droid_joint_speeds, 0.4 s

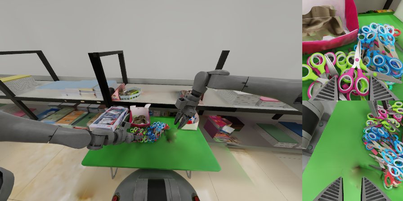R joints 39 -64 -92 -112 20 -26 77, 448 -157 195, -10 29 -95, 95 32 0, 33. L joints -51 71 153 -125 -90 -7 17, 469 131 48, 54 -46 -70, -47 -86 21, 56. Base. Camera 42 25 658, 84 1 -54, 0 -100 0

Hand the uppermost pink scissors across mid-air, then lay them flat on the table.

[0.23, 0.32, -0.31, 0.11, 0.10, 0.04, -0.14, 0.71, -0.74, 0.23, 0.20, -0.30, 0.11, 0.77, -0.14, 0.58, 0.000, 0.000, 0.000]
